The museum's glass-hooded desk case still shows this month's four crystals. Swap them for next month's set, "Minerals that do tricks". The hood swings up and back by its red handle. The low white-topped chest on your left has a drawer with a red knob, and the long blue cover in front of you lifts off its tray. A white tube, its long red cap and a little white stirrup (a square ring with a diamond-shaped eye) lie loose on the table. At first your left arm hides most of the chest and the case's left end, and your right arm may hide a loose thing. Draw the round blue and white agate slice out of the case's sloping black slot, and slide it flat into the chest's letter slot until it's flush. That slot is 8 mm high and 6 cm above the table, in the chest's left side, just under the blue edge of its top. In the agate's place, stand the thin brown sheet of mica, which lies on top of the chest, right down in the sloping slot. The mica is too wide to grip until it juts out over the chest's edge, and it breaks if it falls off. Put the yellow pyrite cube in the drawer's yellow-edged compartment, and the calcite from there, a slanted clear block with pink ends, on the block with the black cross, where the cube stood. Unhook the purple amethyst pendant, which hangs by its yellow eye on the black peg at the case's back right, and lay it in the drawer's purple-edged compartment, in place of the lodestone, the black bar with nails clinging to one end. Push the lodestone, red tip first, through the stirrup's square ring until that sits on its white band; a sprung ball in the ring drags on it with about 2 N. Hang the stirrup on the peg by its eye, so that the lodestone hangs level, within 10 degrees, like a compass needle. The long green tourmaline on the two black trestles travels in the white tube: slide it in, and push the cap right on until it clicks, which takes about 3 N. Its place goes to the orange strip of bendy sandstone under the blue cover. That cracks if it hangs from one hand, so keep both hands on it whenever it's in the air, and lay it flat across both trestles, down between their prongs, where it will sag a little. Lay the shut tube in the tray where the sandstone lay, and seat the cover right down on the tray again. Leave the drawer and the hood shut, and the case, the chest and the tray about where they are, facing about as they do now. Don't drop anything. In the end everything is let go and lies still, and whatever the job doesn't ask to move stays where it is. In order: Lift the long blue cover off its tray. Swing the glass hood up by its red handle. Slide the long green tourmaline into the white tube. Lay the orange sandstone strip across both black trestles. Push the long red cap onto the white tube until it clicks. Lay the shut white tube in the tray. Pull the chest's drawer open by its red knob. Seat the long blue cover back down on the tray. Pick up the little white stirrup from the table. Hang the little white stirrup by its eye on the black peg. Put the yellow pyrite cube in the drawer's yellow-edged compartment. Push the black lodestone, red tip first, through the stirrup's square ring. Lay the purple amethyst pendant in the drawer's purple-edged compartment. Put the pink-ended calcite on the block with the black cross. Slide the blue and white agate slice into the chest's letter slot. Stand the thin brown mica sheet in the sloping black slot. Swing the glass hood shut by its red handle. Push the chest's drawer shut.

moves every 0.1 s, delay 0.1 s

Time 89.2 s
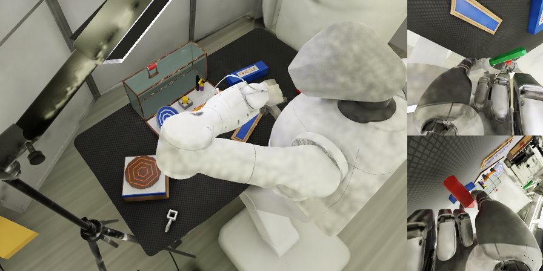C559 R614739466418558495506500400033e703657418 L564705408507592537582473550031e489632327

L516491500504514508490e509486517
L506497500502505503490e503495506
hold
hold
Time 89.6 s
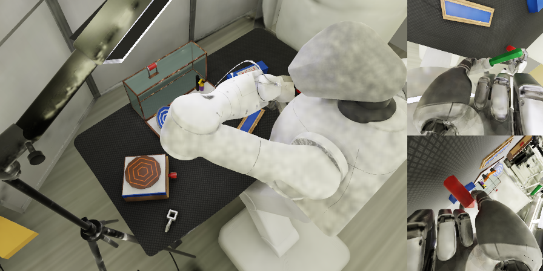C559 R614739466418558495506500400033e703657418 L568703408506592540590478539031e492627333

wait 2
R499500501499500500490e500500501
R495500503496499500490e498500504
R490501505493498499490e495500509
R484501507490498499490e492501514
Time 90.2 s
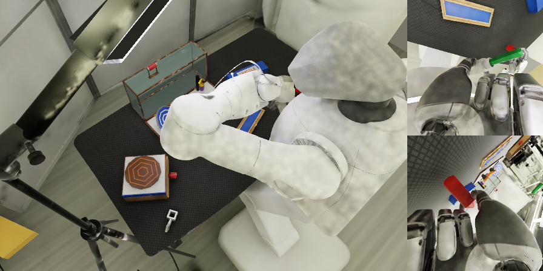C559 R612739467419557492507496400033e702657420 L568703408506592540590478539031e492627333

R478501507487497500490e489501518
R473498507485495500490e486501521
R468493505483494500490e484500523
R463489501481493501490e481499524
